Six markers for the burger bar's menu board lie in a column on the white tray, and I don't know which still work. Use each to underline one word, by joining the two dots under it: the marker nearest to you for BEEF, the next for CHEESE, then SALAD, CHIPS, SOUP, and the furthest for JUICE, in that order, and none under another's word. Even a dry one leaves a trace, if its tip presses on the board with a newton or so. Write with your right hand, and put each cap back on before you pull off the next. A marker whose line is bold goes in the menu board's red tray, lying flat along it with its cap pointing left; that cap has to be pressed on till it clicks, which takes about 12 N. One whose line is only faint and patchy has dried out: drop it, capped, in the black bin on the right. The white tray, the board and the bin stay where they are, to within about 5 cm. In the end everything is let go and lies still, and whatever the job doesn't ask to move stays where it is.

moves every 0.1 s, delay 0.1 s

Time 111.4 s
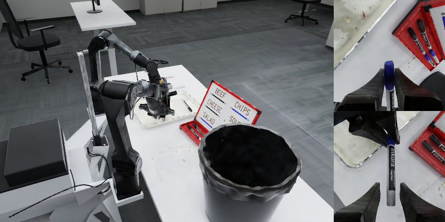C533 R493678507517588544594499466031 L502683526533587462586456475015

R503502503501501500492
R502499501501501500492
R502497500501501501472
R501497499500501501476
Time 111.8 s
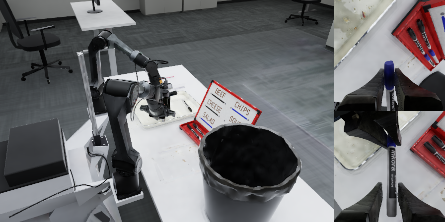C533 R494680508517588544594499466018 L502683526533587462586456475015

R499498495499500501488 L503500505501499498490
R498500491497500502489 L506501509502498497490
R496502487495500502489 L509501514503497497490
R494504482494500503490 L512502519504496496490
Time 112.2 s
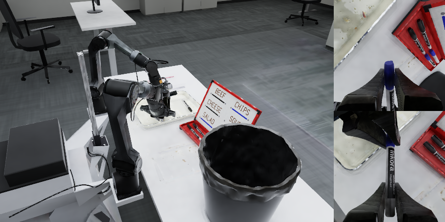C533 R494680508517588544594499466012 L502683526533587462586456475015

R493505479493500503490 L515502523504495495490
R491505475492500503490 L517502527505495494490
R491502473493500503490 L515503527504496495490
R491500472495500502490 L514505526503496496490
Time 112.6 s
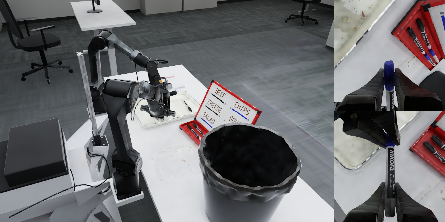C533 R493679507517588544594499466012 L502683526533586462586456475015

R491496474498500501490 L508505518501498499490
R494493481502500500490 L499504501498501502490
R507484477504501499490 L496504495498502503490
R517482466504501499490 L497505497498501502490
